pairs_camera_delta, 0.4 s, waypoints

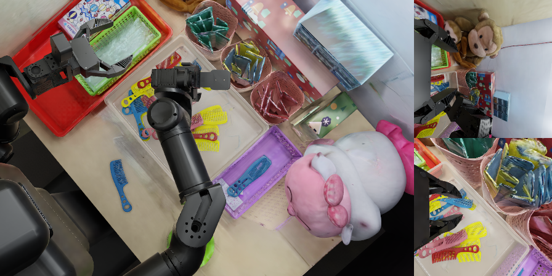R -31 -153 1209, 20 -9 97, 0 100 9, 46. L -196 -249 1059, 82 -47 32, 51 85 -8, 94. Camera 1262, 0 -8 -100

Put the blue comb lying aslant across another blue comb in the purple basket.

R: position x=-7 y=-17 z=+30 rotation rx=+0.7 ry=-1.2 rz=+4.8 grip=+1
